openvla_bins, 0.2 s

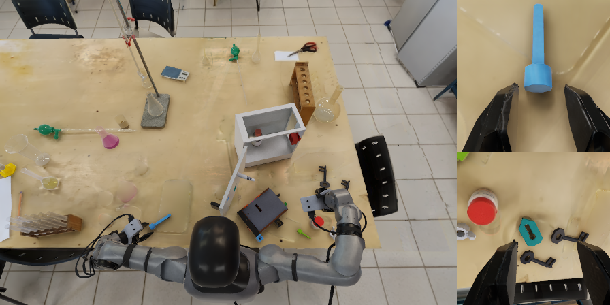R 331 172 870, 3 20 98, -20 -96 20, 49. L -326 312 972, 61 -8 79, 58 72 -37, 37. Camera 1024, -1 -44 -90

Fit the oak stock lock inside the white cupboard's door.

128 128 128 128 128 128 161 130 128 130 128 128 128 120
